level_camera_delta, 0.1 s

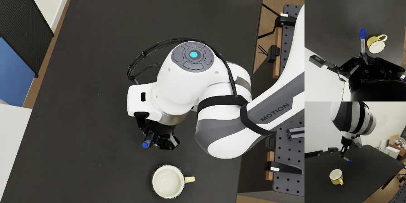R -4 803 147, -21 95 -24, 70 -3 -72, 16. Camera 989, 0 95 30, 100 0 0

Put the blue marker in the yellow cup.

R514480469488477513484
